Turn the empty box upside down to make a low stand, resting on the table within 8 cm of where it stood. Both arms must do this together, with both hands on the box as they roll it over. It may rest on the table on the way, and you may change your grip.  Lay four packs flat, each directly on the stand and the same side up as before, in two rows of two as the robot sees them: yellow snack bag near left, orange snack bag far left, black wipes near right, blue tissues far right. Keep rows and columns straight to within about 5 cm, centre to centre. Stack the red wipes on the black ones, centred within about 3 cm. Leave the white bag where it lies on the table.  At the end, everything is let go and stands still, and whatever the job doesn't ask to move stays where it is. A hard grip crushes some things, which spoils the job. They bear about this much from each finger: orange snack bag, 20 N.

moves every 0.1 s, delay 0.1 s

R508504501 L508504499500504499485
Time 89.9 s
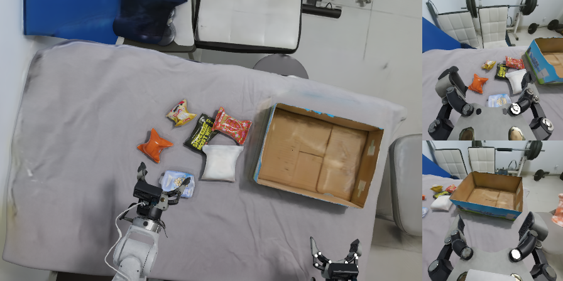C587 R586783198506525597600498494121e586761059 L472780249530525592595498470120e431773113

R515507502501500500500 L516507498501507498485
R525511503501501500500 L523512498501508498475
R530514503501501500500 L529514498500509498483
R533515504 L532515497500509498475
R532515504501501500500 L531514497501508498483
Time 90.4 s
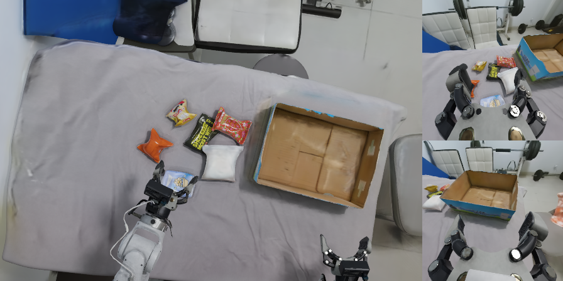C587 R596788199506524597600499494121e588761061 L482784248542523588591496458089e431773115

R532514504 L531516497500509498475
R532515504502501500500 L532516497500509498483
R533514504 L532514498501508498476
R533515504 L532515497501508498483
R533514504501501500500 L532515497500509498475
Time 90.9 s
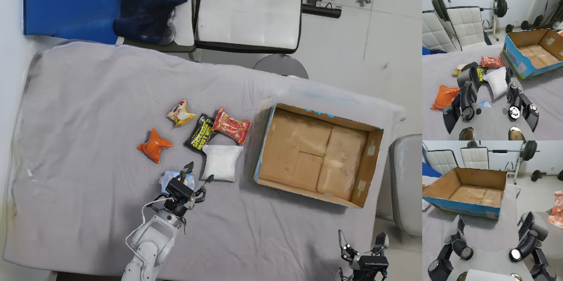C587 R611796201506521597600500493121e593763065 L498792246556520581583494445051e433775120

R533514504 L531515497500509499483
R532515505501502500500 L531514498501509498476
R532513506 L532515497501509498483
R530514509502501501500 L532516498500508498475
R530514513 L532515498500508498483
